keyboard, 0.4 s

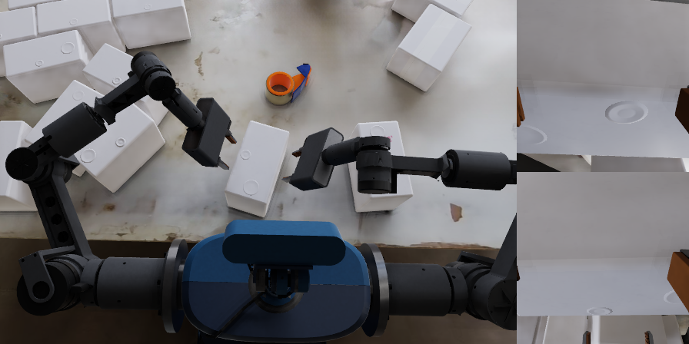R 97 921 338, -45 88 17, -36 -1 -93, 68. L -67 921 374, 40 91 -12, 24 2 97, 68. Camera 1100, 1 94 33, 100 -1 0

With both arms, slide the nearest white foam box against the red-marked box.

R> a2 s2 i1 j1 L> w6 e2 l1
